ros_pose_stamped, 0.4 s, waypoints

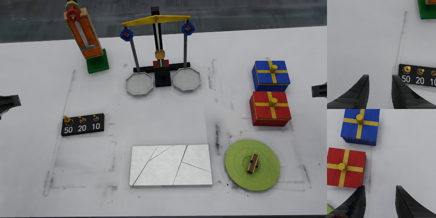R 285 -330 167, 51 -3 -86, 1 -100 4, 33. L 268 354 203, 60 12 -79, 20 -98 1, 25. Camera 17 -2 569, 52 5 -85, -2 -100 -7
right_pose: {position: {x: 0.2853, y: -0.3302, z: 0.1672}, orientation: {x: 0.965, y: 0.009, z: 0.263, w: 0.016}}
right_gripper: {position: 0.0331}
left_pose: {position: {x: 0.2684, y: 0.3539, z: 0.2026}, orientation: {x: -0.940, y: -0.098, z: -0.324, w: 0.031}}
left_gripper: {position: 0.0250}

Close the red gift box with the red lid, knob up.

right_pose: {position: {x: 0.2683, y: -0.3603, z: 0.1907}, orientation: {x: 0.940, y: -0.107, z: 0.323, w: 0.031}}
right_gripper: {position: 0.0339}
left_pose: {position: {x: 0.2680, y: 0.3539, z: 0.2025}, orientation: {x: -0.940, y: -0.099, z: -0.324, w: 0.030}}
left_gripper: {position: 0.0262}
